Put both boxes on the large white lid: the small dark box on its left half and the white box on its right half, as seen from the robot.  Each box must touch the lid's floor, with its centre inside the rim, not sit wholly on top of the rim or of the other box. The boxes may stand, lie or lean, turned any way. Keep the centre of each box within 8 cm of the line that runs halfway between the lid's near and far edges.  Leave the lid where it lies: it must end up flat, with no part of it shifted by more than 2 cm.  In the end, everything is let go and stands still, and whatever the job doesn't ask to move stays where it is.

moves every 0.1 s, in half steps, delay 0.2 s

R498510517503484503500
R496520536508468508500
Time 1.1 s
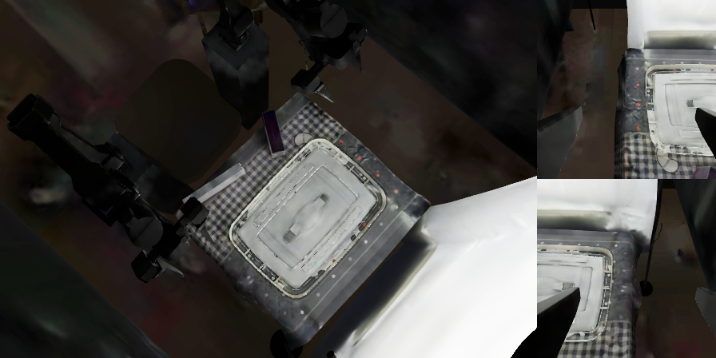C582 R466740240557565449434499425086 L547739333556563446431499427087

R494532553510452514500
R494536561510442516500
R490540564508440517500
R490538564506440517500
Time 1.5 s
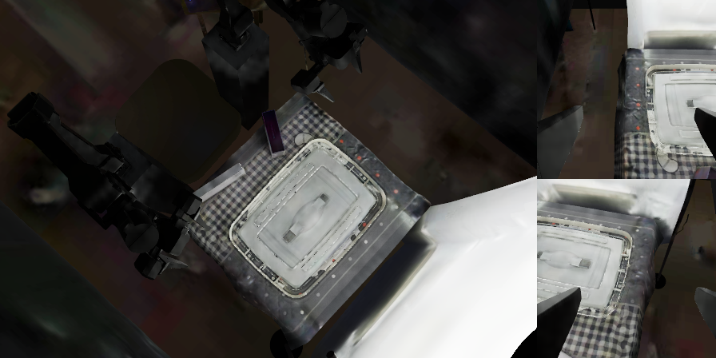C582 R465745248562571467453500411086 L547739333556563446431499427086

R493538565505440519500
R490538564503440522500
R488536562499440523500
R490538562499442523500
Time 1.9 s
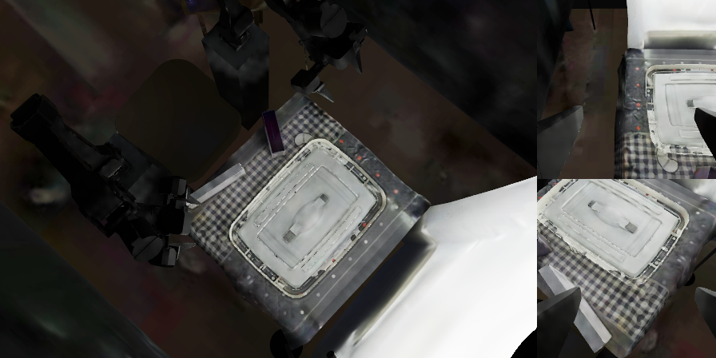C582 R463753262559581500498501400086 L547739333556563446431499427086

R489538560496442519500
R488540562495440515500
R490536554495446512500
R490530545495456512500
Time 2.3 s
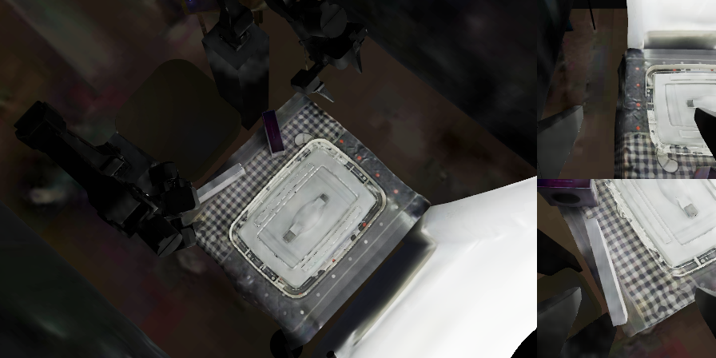C582 R461760273545587518534502406086 L547739333556563446431499427086

R495514524496478507500
R500504508499492502500
hold
hold
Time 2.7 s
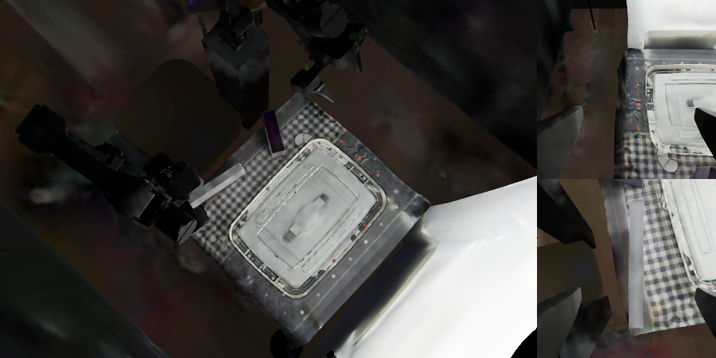C582 R460765280534591525556502417086 L547739333556563446431499427086

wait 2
R497526495500500498492
R491554490500502500492
R489590490500502500485
R492608492500500500490
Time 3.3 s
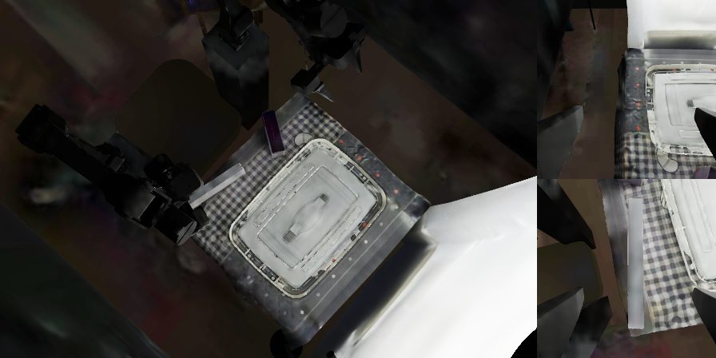C582 R459770279534590525556502417074 L547739333556563446431499427086

R498602499500500500493
R503582503500500500505
R507558504500500500485
R505544503500500502492
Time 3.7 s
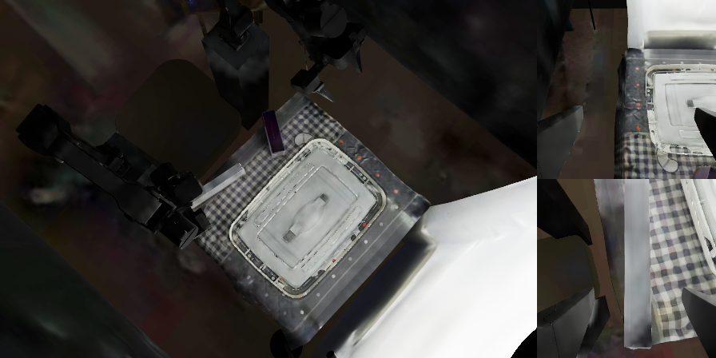C582 R459789279535590525556501417066 L547739333556563446431499427086

R502522501500500500485
R498508500500500500492
R500502500500500500485
R500500500500500500485
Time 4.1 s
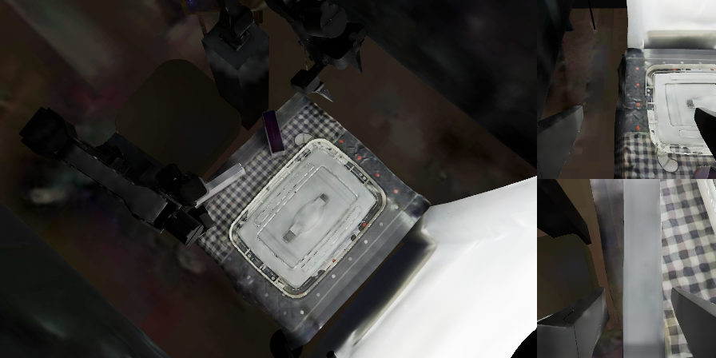C582 R459795279535590525556502417031 L547739333556563446431499427086

R500500500500500500485
R500500500500500500487
R500500500500500500492
R500500498500500500488
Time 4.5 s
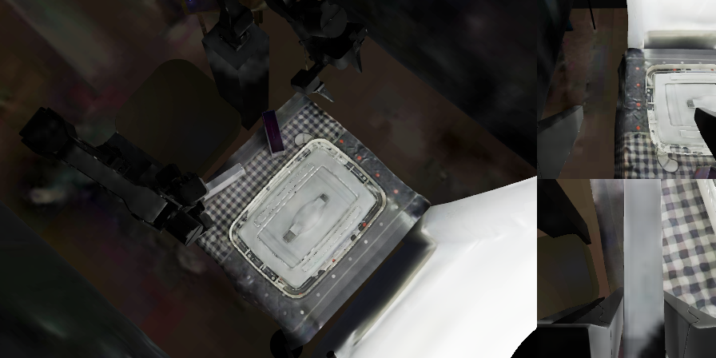C582 R459795279535590525556502417018 L547739333556563446431499427086

R500500500500500500489
R500500500500500500493
R498500500500500500493
R500476500500500500493
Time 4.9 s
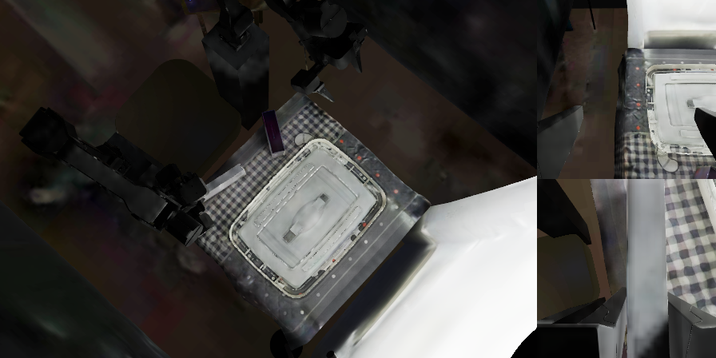C582 R459795279535590525556502417016 L547739333556563446431499427086

R500452500
R502438500
R500438502
R502462500
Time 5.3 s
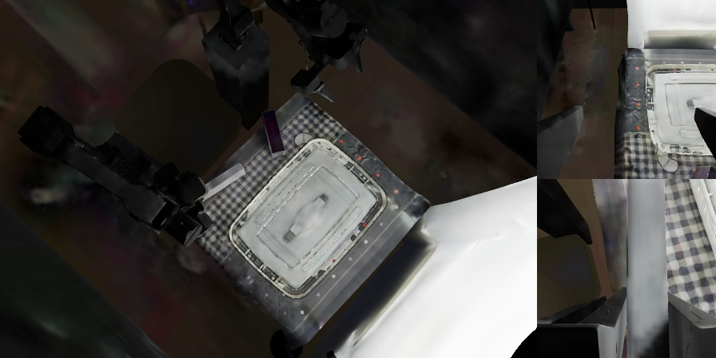C582 R459789279534591525555502417016 L547739333556563446431499427086

R500486500
hold
hold
hold
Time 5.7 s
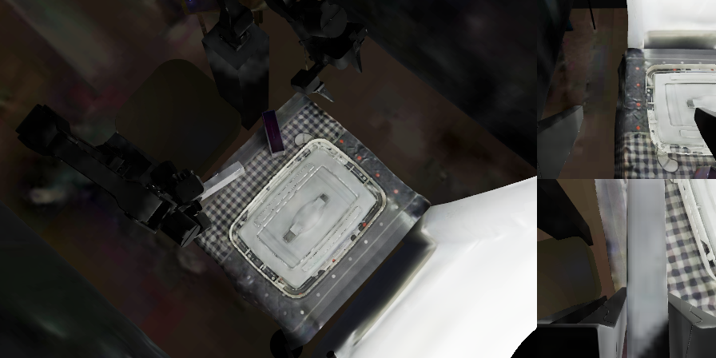C582 R459783279534591525555502417016 L547739333556563446431499427086

R522492487500516500490
R541486472500532500490
R563482452500550500490
R575482443500558500490
R580486440500564498490
R580490438498564499490
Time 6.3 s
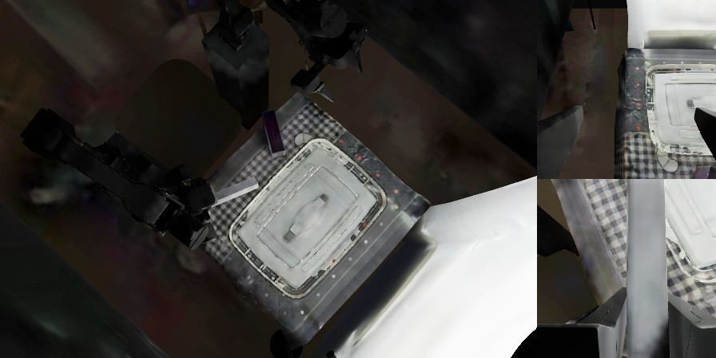C582 R468781272538591516534502406016 L547739333556563446431499427086

R580500440500564500490
R580506440500564500490
R573518444500558500490
R569528445500554500490
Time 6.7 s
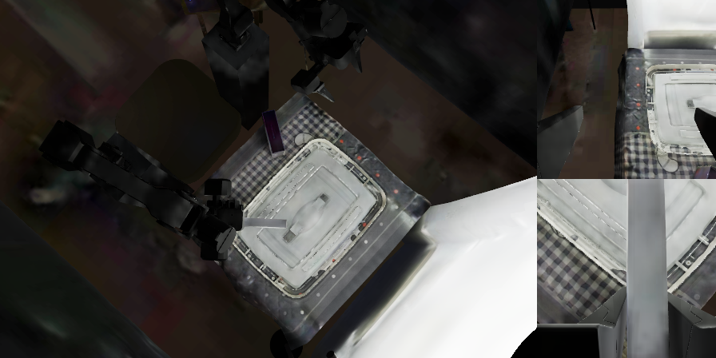C582 R486780259540591495484502401016 L547739333556563446431499427086

R551538463500534500490
R534544480500516500490
R518538490
R511528495
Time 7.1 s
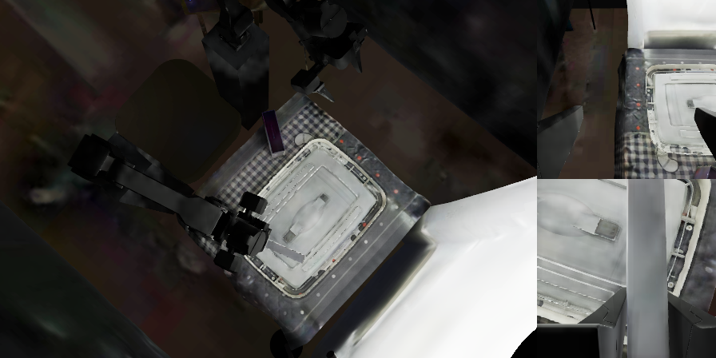C582 R496787251537592485460501409016 L547739333556563446431499427086

R506514499
R502506500
hold
hold
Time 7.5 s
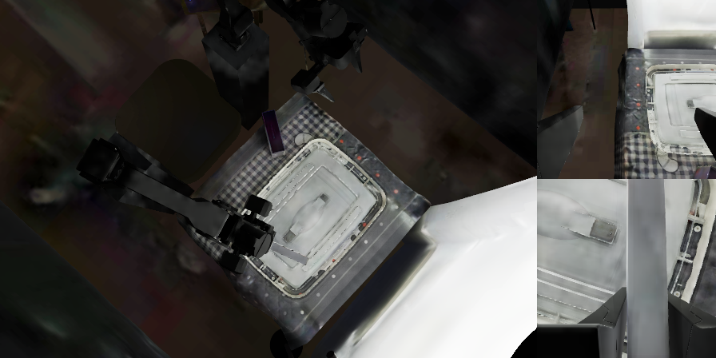C582 R498792250537592485459501409016 L547739333556563446431499427086

R502498500500502500540 L474524496505510505500
R502496500500502500540 L449548493511520510500
R502494500500500500540 L420578490518532516500
R498496500500500500540 L405590489523538517500
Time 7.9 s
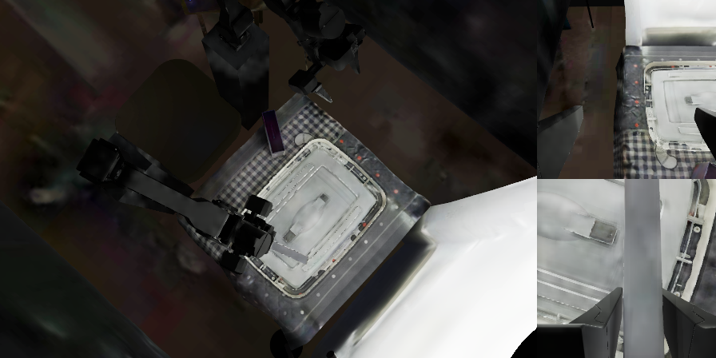C582 R498791250537591485459501409034 L544742332553565446429499430086

R483476506500500500522 L399598489525540517500
R467456516500500500511 L399596489526540516500
R444432523 L399596491526538514500
R428418527 L399594491527538512500
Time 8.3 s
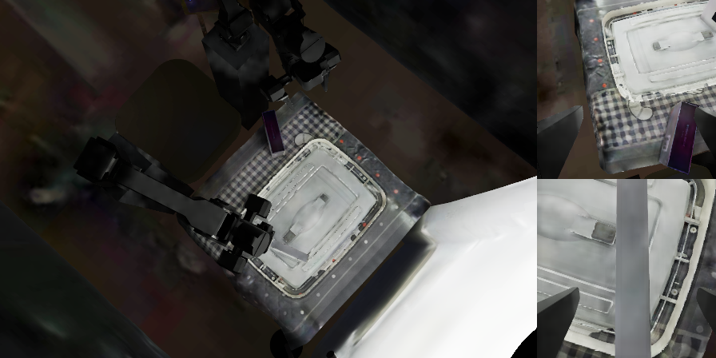C582 R496788251538591484459501409087 L526760330530578446413499450086

R413422525 L414582492525534509500
R405430522 L431568494520530506500
R416450520 L463538499511516504500
R432458516 L487514499504504501500
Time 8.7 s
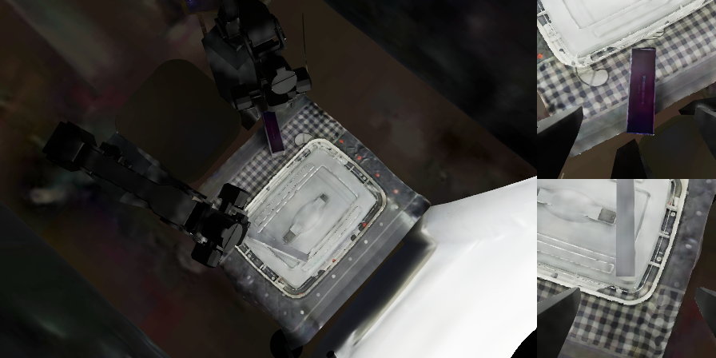C582 R479770256538591484458501409086 L505778328510589456403499476086

R463480509 L500500500
R486492503
hold
hold
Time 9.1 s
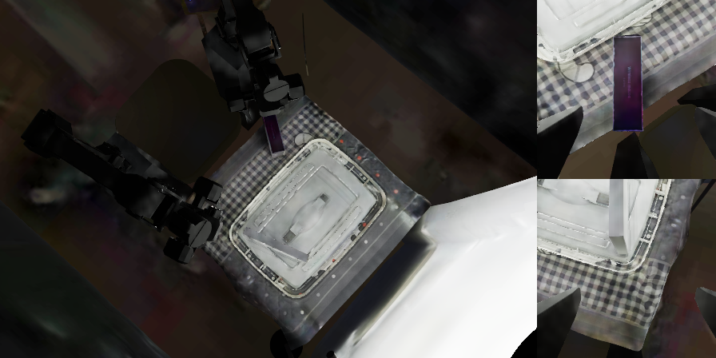C582 R470764258538591484458501409086 L504780328509590458402499478086

hold
L509538494500500500495
L517572486
L517600484
L508606484
L504586491500500500485
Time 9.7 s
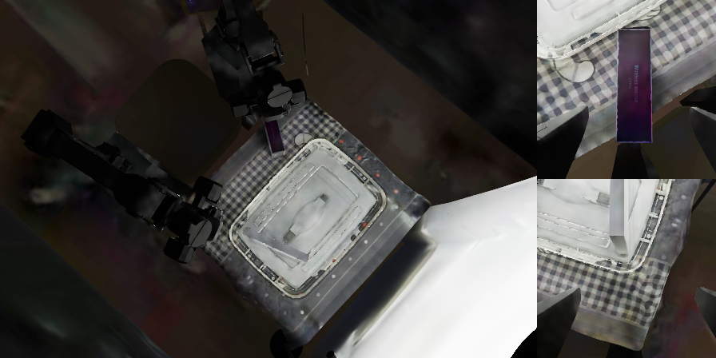C582 R470764258538591484459501409086 L506792326509590458403499477081

L503562493500500500492
L499530496500500500485
L500510500502500500485
L500500500502500500485
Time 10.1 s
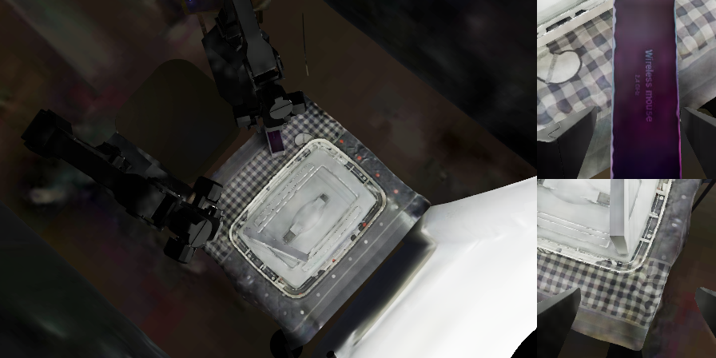C582 R470764258538591484459501409086 L507805325509590457403499478066

L501498498500500500485
L500502500500500502485
L500500500500500500485
L500500500500500500485
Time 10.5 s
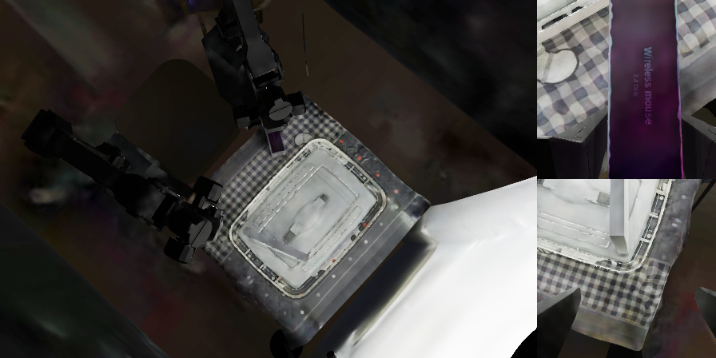C582 R470764258538591484459501409086 L507805325509590458403499478034

L500502502500498500492
L500500502500500500485
L498502500500500500492
L500500500500500500492
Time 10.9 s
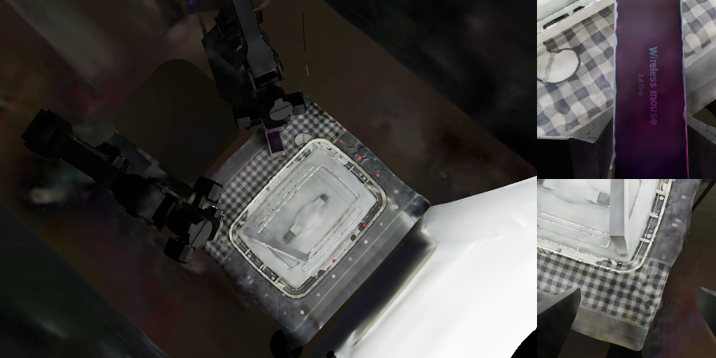C582 R470764258538591484459501409086 L507805325509590458403499477032

L500476500500500500492
L500452498
L500438498
L500438500
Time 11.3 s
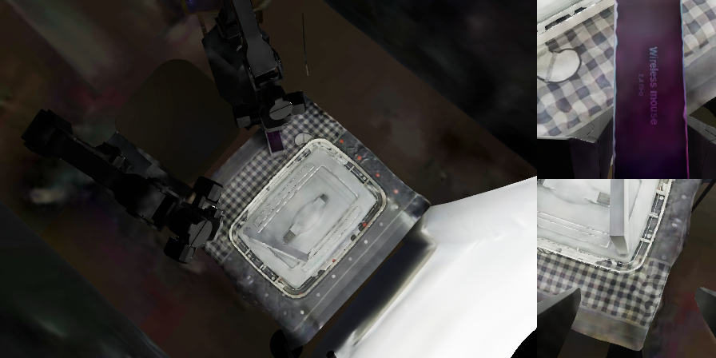C582 R470764258538591484459501409086 L507801325509590458403499477031

L500462500
L502486500
hold
hold
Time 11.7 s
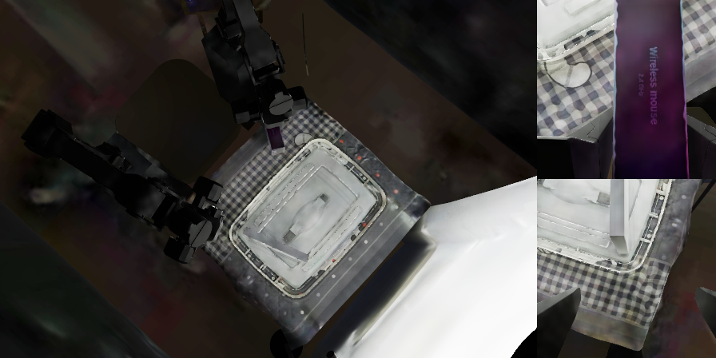C582 R470764258538591484459501409086 L507793325509590458403499477031

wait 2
L522492478500494500490
L543484457500488500490
L572478432498482500490
L589480417500478500490
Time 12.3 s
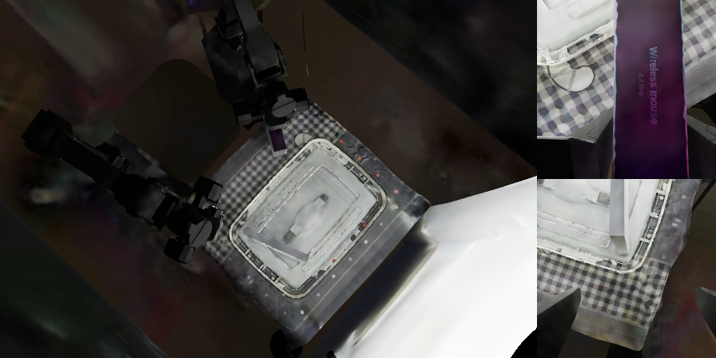C582 R470764258538591484459501409086 L510792321510590458403499474031

L598490409500476500490
L595502408500476500490
L584520419500480500490
L574532429500482500490
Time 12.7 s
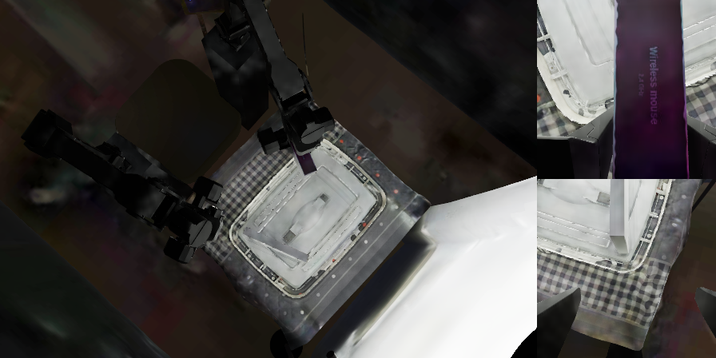C582 R470764258538591484459501409086 L526790306516591460408499461031

L545540455500490500490
L522540472
L508532484
L505526488
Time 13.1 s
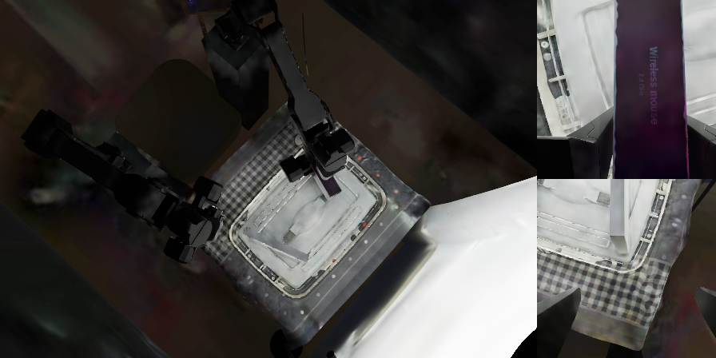C582 R470764258538591484459501409086 L538797294519591463413499452031

L503514495
hold
hold
hold
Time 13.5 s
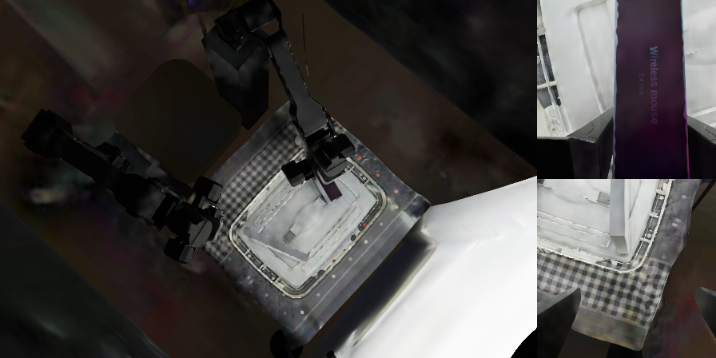C582 R470764258538591484459501409086 L539802292520591462413499452031

hold
L498498500500500500540
L498500500500500500540
L500496500500500500540
L502492500500500500523
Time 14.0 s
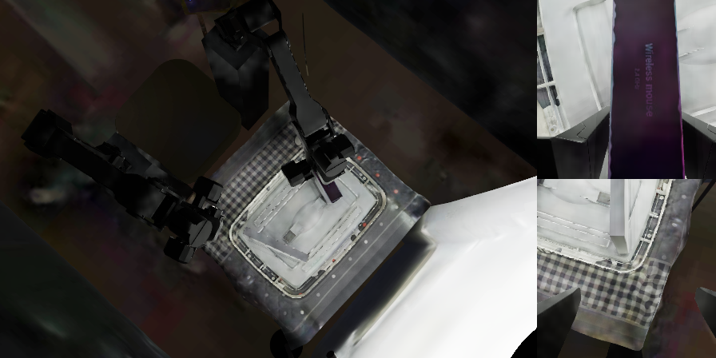C582 R470764258538591484459501409086 L539802292519591462412499452062

L490462519500500500506
L478436538
L466410564
L457398578
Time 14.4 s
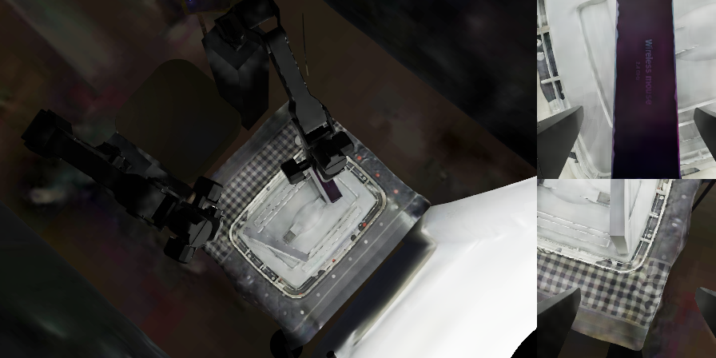C582 R470764258538591484459501409086 L538798295519591463413499452085

L458410576
L464428566
L480466536
L493486512
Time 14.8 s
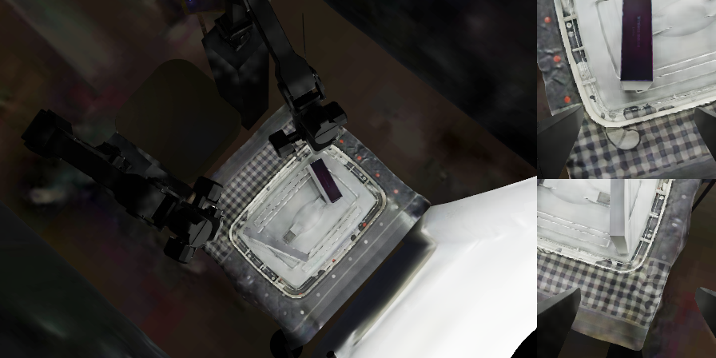C582 R470764258538591484459501409086 L531779308520591463413499452085

hold
hold
hold
hold
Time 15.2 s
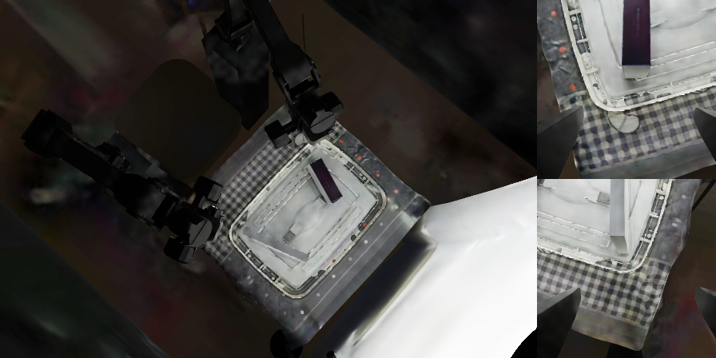C582 R470764258538591484459501409086 L529777312520591463413499452085

hold
hold
hold
hold
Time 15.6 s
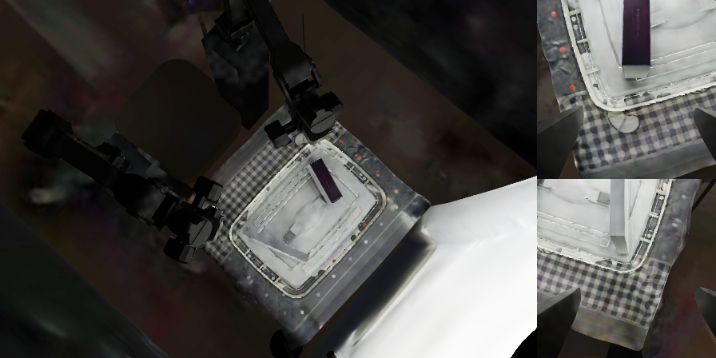C582 R470764258538591484459501409086 L529776312520591463413499452085

hold
hold
hold
hold
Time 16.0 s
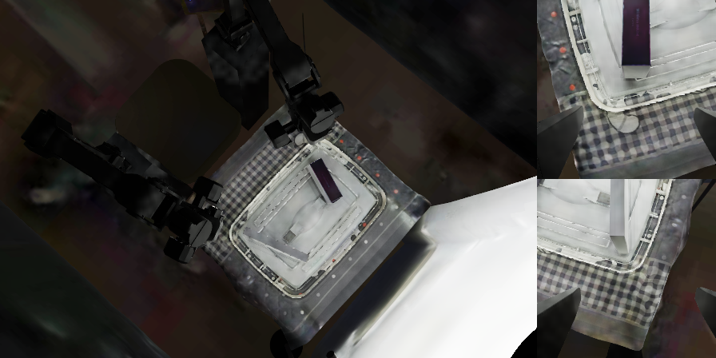C582 R470764258538591484459501409086 L529776312520591463412499452085

hold
hold
hold
hold
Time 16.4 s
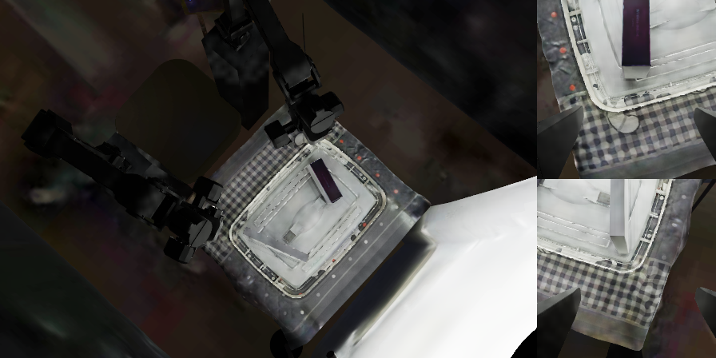C582 R470764258538591484459501409086 L529776312520591463412499452085

done
